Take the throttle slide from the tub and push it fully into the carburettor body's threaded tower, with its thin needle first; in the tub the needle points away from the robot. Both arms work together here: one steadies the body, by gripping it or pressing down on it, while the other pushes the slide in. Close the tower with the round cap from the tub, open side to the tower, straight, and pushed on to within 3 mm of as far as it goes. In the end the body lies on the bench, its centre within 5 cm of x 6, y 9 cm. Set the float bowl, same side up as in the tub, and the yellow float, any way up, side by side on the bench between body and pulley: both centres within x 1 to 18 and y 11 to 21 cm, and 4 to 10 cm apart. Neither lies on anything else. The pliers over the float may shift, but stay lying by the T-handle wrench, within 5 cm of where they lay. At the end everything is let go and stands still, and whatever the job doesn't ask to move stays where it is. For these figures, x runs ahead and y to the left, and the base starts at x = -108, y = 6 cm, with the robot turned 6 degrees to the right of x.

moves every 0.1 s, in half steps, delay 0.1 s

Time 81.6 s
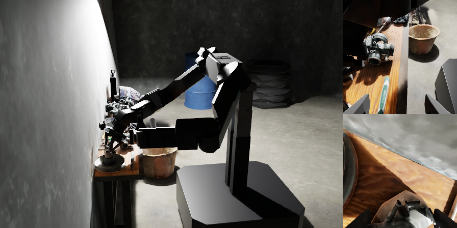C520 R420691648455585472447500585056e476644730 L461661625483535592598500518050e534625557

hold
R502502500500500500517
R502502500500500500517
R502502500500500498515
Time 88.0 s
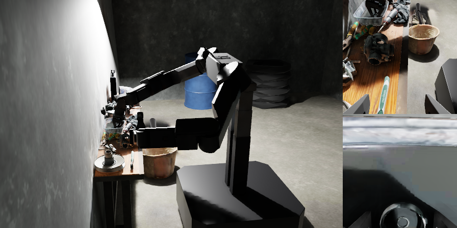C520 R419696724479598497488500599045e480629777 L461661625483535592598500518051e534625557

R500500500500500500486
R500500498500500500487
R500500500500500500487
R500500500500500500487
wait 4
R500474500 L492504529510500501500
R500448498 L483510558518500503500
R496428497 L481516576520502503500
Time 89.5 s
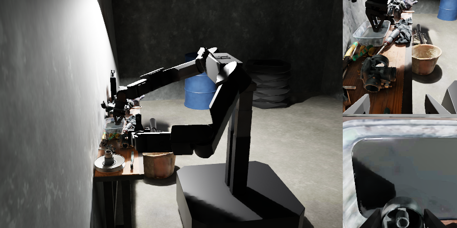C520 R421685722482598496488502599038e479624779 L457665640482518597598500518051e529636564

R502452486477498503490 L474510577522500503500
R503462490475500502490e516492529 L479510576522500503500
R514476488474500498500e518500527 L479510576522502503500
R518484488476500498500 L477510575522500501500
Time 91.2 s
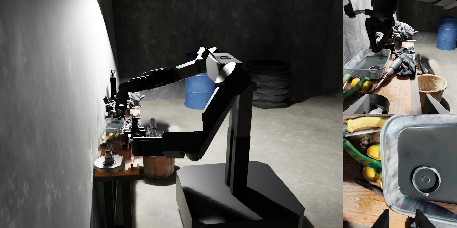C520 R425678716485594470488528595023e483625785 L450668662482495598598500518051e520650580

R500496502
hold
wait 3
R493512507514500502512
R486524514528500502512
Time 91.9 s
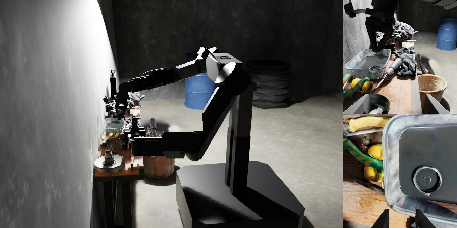C520 R424678716484595472487526596026e483625784 L450669662482495598598500518051e520650580

R489536508532500501518
R483532506532500503512
R491520507520500499506
R491518507512500500505
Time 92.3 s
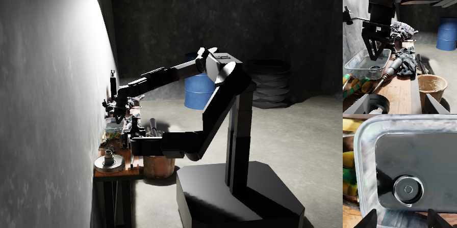C520 R422684718482598491487507599045e479623779 L450669662482495598598500518051e520650580

R489516508510502501505
R491520507510502499500
R494512501506500499500
R496510501
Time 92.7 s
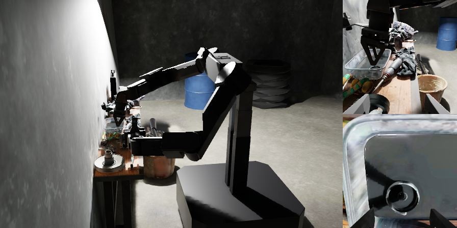C520 R422687719483598496488502599050e478623777 L450669662482495598598500518051e520650580

R495512503e495490493
R496518501e493492493
R497516504
R494508501
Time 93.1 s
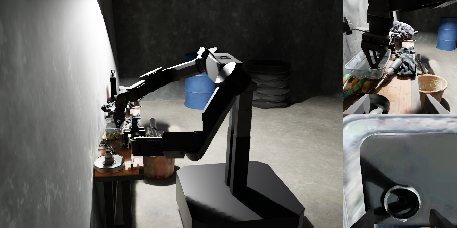C520 R421690719482598497488501599050e477623776 L450669662482495598598500518051e520650580

R496506501
R498506500
R500504500
R500504500
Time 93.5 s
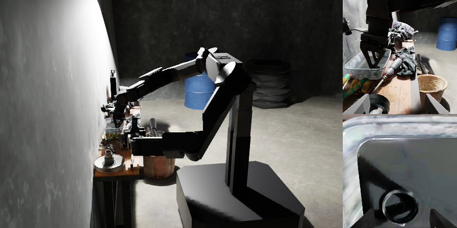C520 R421690720482598497488501599050e477623775 L450669662482495598598500518051e520650580

R500504500
hold
hold
hold
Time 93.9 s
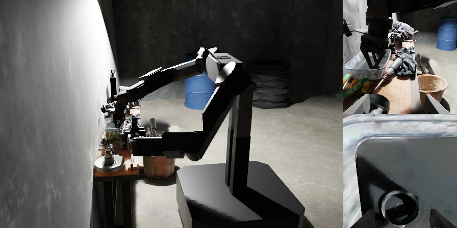C520 R421691720483598498488500599050e477623775 L450668662482495598598500518051e520650580

hold
hold
R498504498
R499514496
R501520496
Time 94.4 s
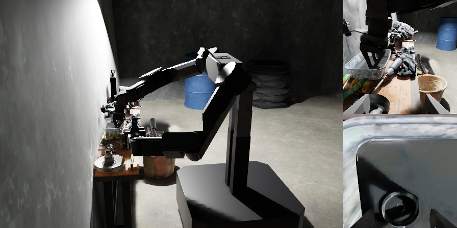C520 R420691719482598498488500599050e477623775 L450668662482495598598500518051e520650580

R504524499
R508524503
R510528503
R512532502
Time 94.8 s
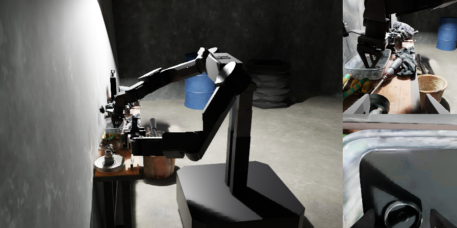C520 R418692719481598497488500599050e476624774 L450668662482495598598500518051e520650580

R512532502
R514524502
R514520504
R512516502
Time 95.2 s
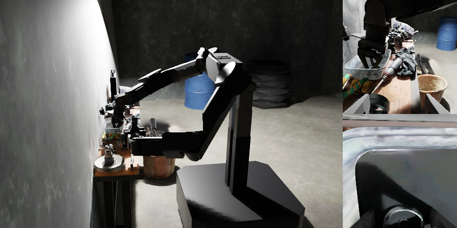C520 R419694719481598498488500599050e476625773 L450668662482494598598500518051e520650580

R512516502
R512516502
R512516502
R510512501
R504506501
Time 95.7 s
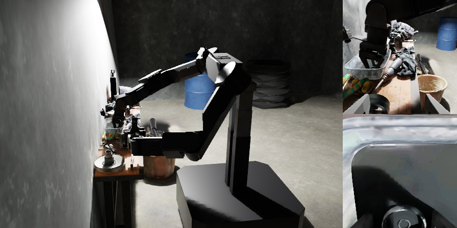C520 R420696719482598498488500599050e476626773 L450668662482494598598500518051e520650580

hold
hold
R500500502500500500472
R500500502500500500472
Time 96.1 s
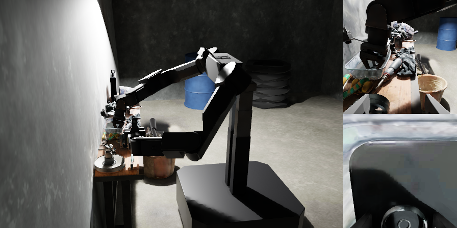C520 R420696719482598498488500599044e477626773 L450668662482494598598500518051e520650580

R500500502500500500484
R500500502500500500484
R500500502500500500484
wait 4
R500490500
R500480500
R498464498
R494448497
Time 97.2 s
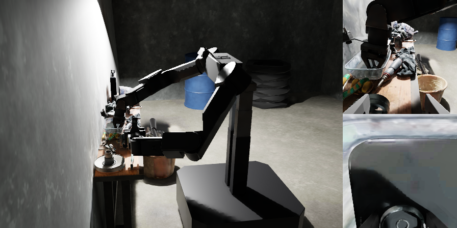C520 R421696719484599498488500599039e477626773 L450668662482494598598500518051e520650580

R490434497
R486428496499498506490
R490448497499498506490
R492470497499498506490
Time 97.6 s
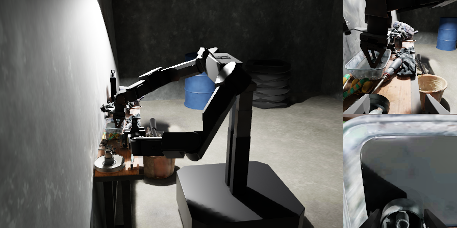C520 R421689719484599498488500599039e476623775 L450668662482494598598500518051e520650580

R494482497
R494482499
R494484499
R494484499
R494484499
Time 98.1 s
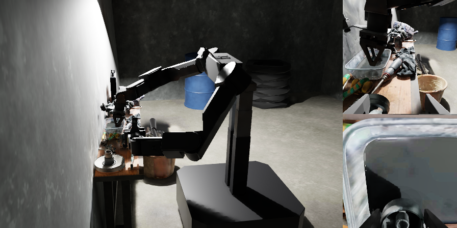C520 R421687719483599497488501599039e476622775 L450668662482494598598500518051e520650580

R496488499
R498494500
hold
hold
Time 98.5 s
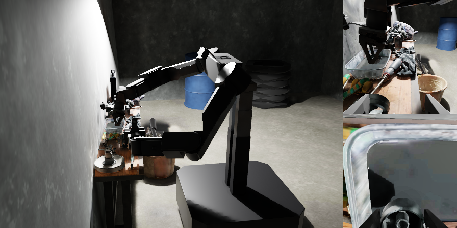C520 R420686719482598497487501599039e476620775 L450668662482494598598500518051e519650580

R502468498 L498498512
R507438497 L497498522
R501442494 L499496522
R506464485484496500490 L498496524
R519484479471498494490 L496496526504500501500
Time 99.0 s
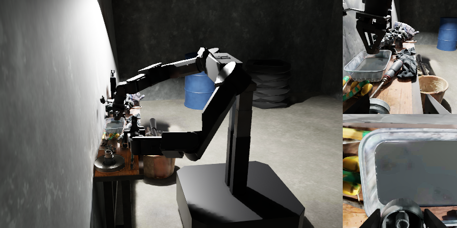C520 R421677718482598496487502599039e476616777 L449668665482495598598500518051e518651582

R523486479462500494490 L495494532
R530496476461500492490e531532537 L495498534
R532500472461500490490e532536531 L496500530
R528496474463498492490 L496502528
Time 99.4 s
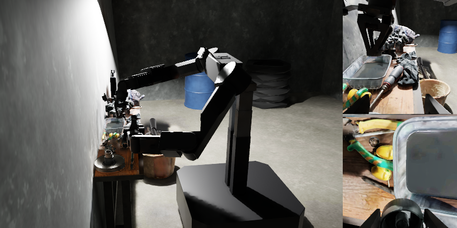C520 R425673712486595471486527595039e480620783 L448668671482492598598501518051e517652585

R530496472461500492490 L496502530
R530498474461500492490 L495500532502502498500
R530498474461500492490 L495500532
R528496476461500492490 L492500529502500500500
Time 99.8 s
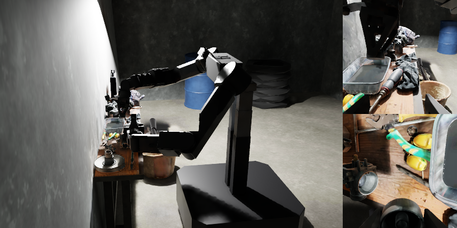C520 R430670706491583446486553584039e486627788 L447668677482492598598500518051e515654588

R528496476461500492490 L492498529
R528498478463502491490 L491500531
R528498478463500491490 L493498531500500500500
R528496476461500492490 L494498529
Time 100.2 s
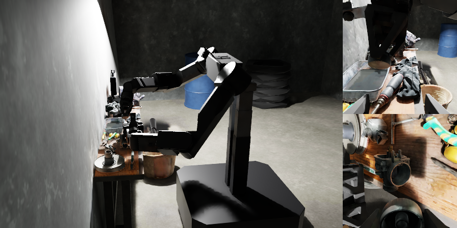C520 R435667700495566425488574566039e493636790 L446668682482490598598499518051e513655592

R524500477465502491490e539562494 L495498518
R521504481471500492490e536560487 L497500506
R520500477473500494490
R510504489485502494490
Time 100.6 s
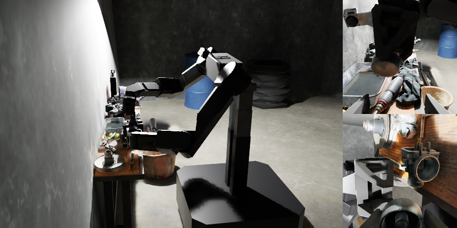C520 R439665696497547412490588547039e499644790 L446668686482490598598499518051e512656595

R507506495489502494490
R508502489484502496490
R512508488483502493490e525548479
R514512488483500491490e528552476
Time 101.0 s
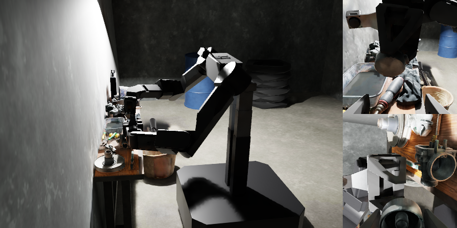C520 R441664694499538407491592538039e501649789 L445668686482490598598500518051e512655595

R508506487481502493490
R503506494489504494490
R500510502497504495490
R502510500e511516492
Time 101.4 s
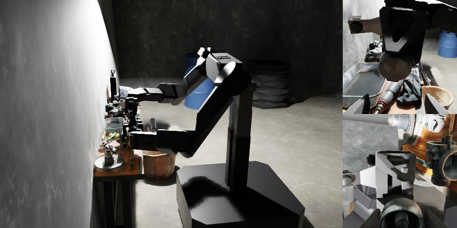C520 R443663692499531405492595531039e504654787 L445668686482490598598500518051e511655595

R502510500e511516492
R502510498
R504510499
R502508500
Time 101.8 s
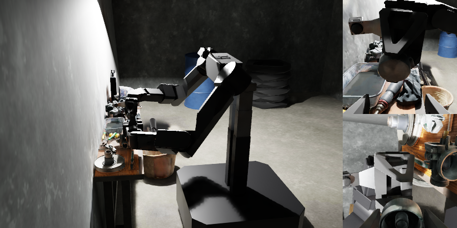C520 R443664692499531405493595531039e504655786 L445668686482490598598500518051e511655595

hold
hold
hold
hold
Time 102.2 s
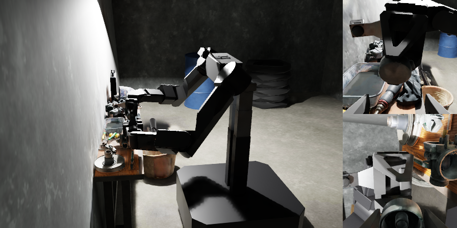C520 R443665692499530405493595530039e505656786 L445668686482490598598500518051e511655595

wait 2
L496492514502500502500
L493488523
L494488527
L497486532
L500488526
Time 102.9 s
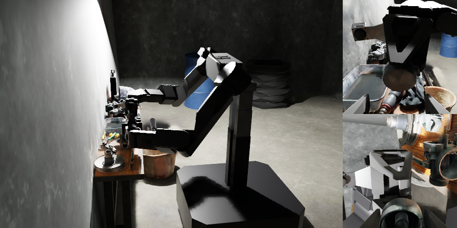C520 R443665692499530405494595530039e505656786 L444666688481490598598501519051e510655596

L499490522
L499488520
L501488522
L500488524
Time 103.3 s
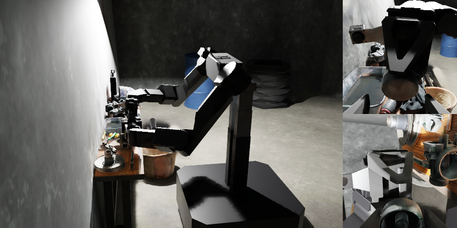C520 R443665692499530405494595530039e505656786 L443666690481491598598501519051e509655598

L501490522
L501490518
L502492512
L501494508
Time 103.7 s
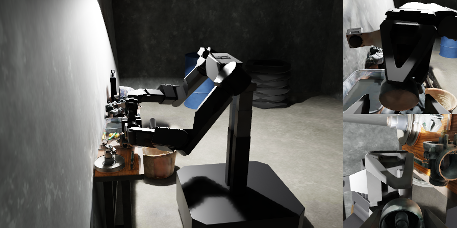C520 R443665692499530405494595530039e505656786 L443665693482490598598501519051e508655599

L503494507
L503494508
L503496508
L503496507
L503496505
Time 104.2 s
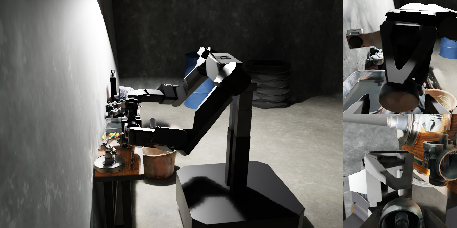C520 R443665692499530405494595530039e505656786 L443664693482490598598501519051e508655599

L502498502
L502498502
L502500500500502502460
L502498500500502502460
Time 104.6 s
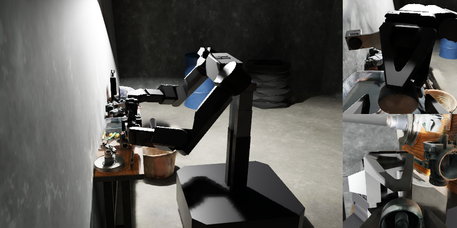C520 R443665692499530405494595530039e505656786 L443664693482489598598501518044e508655600

L498500502498500500463
L498500500500500500463
L500500500500500500463
hold
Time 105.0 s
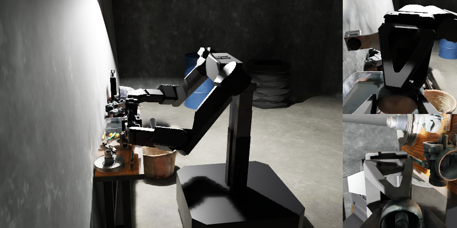C520 R443665693499530405493595530039e505656786 L443664694482489598598501518038e508655600

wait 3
R500498498498500500516
R500498498498500500516
R500500500500500500513
hold
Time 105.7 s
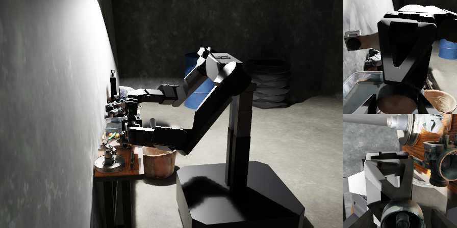C520 R443665692499530405493595530052e505656786 L443664694482489598598501518038e508655600

hold
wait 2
R498494528502498502500
R496490554501496504500
R489496549506492517500 L506504485498494498490
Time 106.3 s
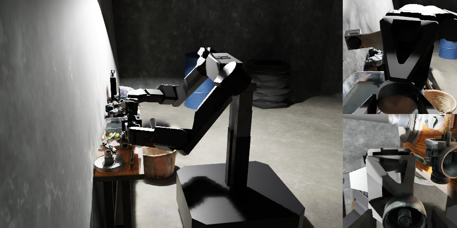C520 R443664694501530404491595529053e505656786 L443664693482489598598501518038e509655599

R486506526510488528500e495494503 L513508470496490497490
R490510502510482530500e485496490 L529508470497480493490
R489500492506480529500 L528516464492468489490
R484504496510482530500 L540510474494470489490
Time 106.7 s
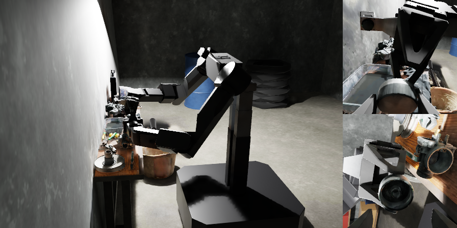C520 R443665700505535407470590532053e506654788 L443666691469495595595497531038e514659597

R483502491510480532500 L542500486496472489490
R488506488510480532500 L538494487495470491490
R486506486508480531500 L539496483493470491490
R486506488508480531500 L541500482491470491490
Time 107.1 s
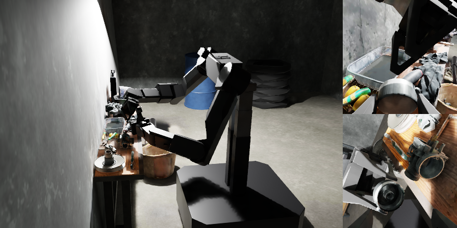C520 R442667699509543410445578531053e502652786 L447670689447505585584491553038e528668594

R484506488510482530500e463470491 L537500483493470493490
R486506488510480530505e463466493 L537498485493470493490
R485506494513478532505 L532502489493470491490
R478506499511482532500 L531496494497472492490e553538540
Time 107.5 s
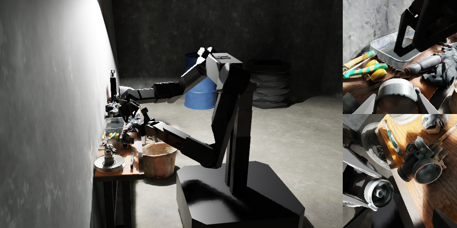C520 R441670696513550415425561525056e497649784 L452674683428518567567491574038e540675596

R483506493510482532500 L530496500497472490490e549538552
R486504486508480531500 L527500496497468490490
R486504486508480531500 L523504493495470491490
R484502487510482532500 L523512493496470489490
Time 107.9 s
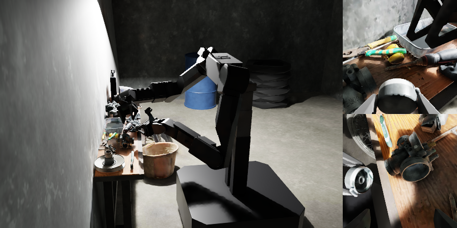C520 R439673696512559420410540516057e493647782 L455676680416528546546491588038e548681605

R486500488510480532500e474480484 L522516491496470489490
R488498486508478531500 L523522495496472487490
R486500488510480532500 L519524493496470487490
R486500486508480531500 L513526492496470487490
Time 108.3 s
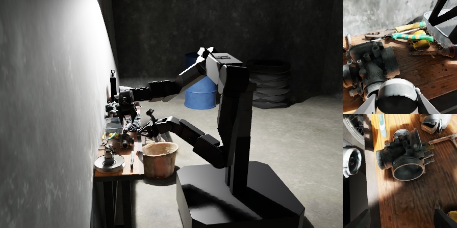C520 R438676695509567426402518504057e490646779 L457680675410537522522494597038e553686615

R488496484505480533500 L511536492494470487490
R483498475503490521500 L509534493494478489490
R486500470499498508500 L510530499496488489490
R490508468 L507520495497490493490
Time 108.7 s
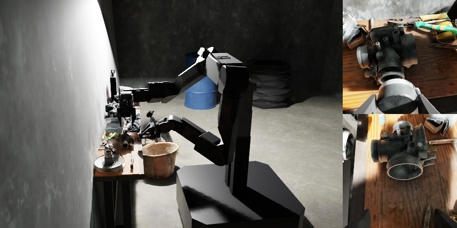C520 R437680692505571430400501494057e489647775 L458684673410544504503497600038e555688624

R493508479 L507516497499492496490
R492508485 L507514497499494496490
R496508487 L507514497499494496490
R498508488 L507512497497494495490
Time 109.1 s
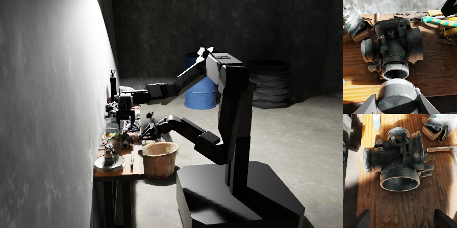C520 R436682687504571430400500494057e488649771 L458685672411545498497499600038e555688627

R498510488 L508512499499496496490e496498499
R498512488 L506510499499496496490e495498495
R500510488 L504510499
R499506492 L499504494
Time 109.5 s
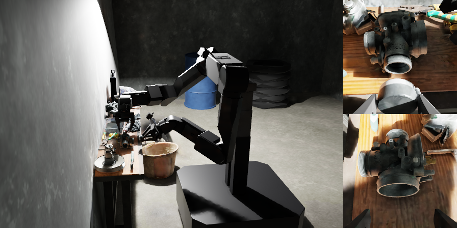C520 R436683686504571430400500494057e487650769 L459687672413549495494499600038e555688628

R499502496 L497502492
L497500493
L499500494
L499500494
L499500494
L499500496
hold
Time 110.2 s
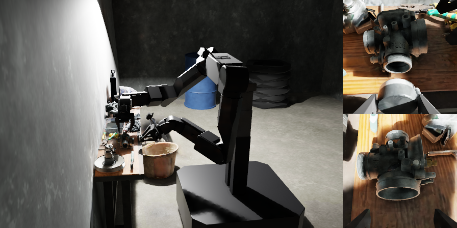C520 R436684685504571430400500494057e487650769 L459687672413549495494499600038e554688628

hold
L501502496
L501500496
hold
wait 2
